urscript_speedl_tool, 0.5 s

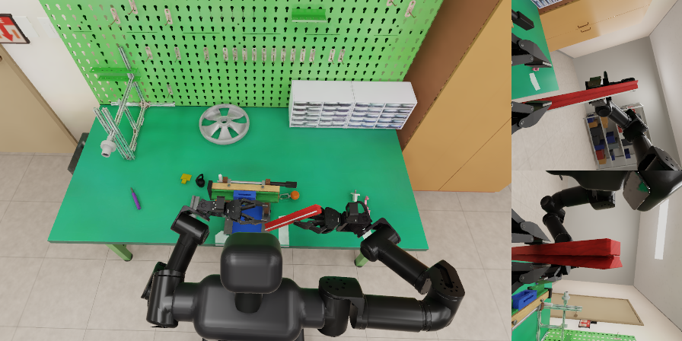R 142 1012 450, -100 -9 5, 5 -7 100, 25. L 28 1067 494, 100 3 -7, -8 25 -96, 48. Camera 1428, 0 84 54, 100 0 0

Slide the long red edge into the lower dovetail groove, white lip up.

speedl(in_tool([0.000, -0.001, 0.000, 0.00, 0.00, 0.00]), a=5) # right
rq_move(229) # right
speedl(in_tool([0.000, 0.034, -0.002, 0.03, 0.20, -0.19]), a=5) # left
rq_move(141) # left
